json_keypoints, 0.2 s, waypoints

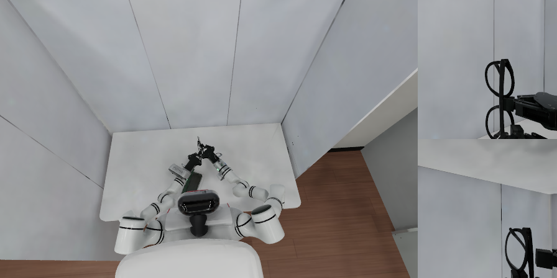R 474 -25 223, 81 59 1, -59 81 -3, 5. L 447 -11 189, 81 -59 -5, -59 -81 -1, 0. Camera -107 -34 1363, 48 -3 -88, -7 -100 -1
{"right": {"points": [377.5, -96.1, 221.8, 481.6, -35.2, 222.9, 467.0, -15.2, 222.2]}, "left": {"points": [350.2, 59.7, 194.8, 441.4, -18.8, 188.5, 453.1, -2.6, 188.7]}}

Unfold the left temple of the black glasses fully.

{"right": {"points": [377.5, -96.1, 221.8, 480.2, -33.2, 222.8, 468.4, -17.0, 222.2]}, "left": {"points": [362.6, 52.7, 202.2, 453.6, -26.0, 197.3, 465.4, -9.8, 197.5]}}
